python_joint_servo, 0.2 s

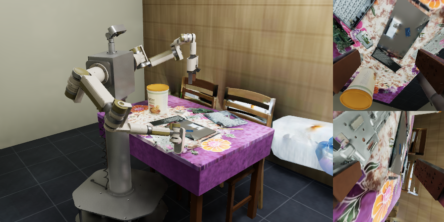R joints -28 64 -74 -39 -42 -1, 466 2 54, -9 90 -42, -5 42 91, 84. L joints -24 36 -109 -110 104 -56, 416 372 345, 0 0 -100, -2 -100 0, 84. Camera 932 -1621 863, -32 89 -34, 94 34 0
right.servo_j([-0.488, 1.117, -1.292, -0.674, -0.728, -0.009])
right.gripper.move(0.084)
left.servo_j([-0.416, 0.622, -1.899, -1.914, 1.808, -0.981])
left.gripper.move(0.084)

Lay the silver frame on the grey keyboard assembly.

right.servo_j([-0.490, 1.098, -1.312, -0.679, -0.731, -0.002])
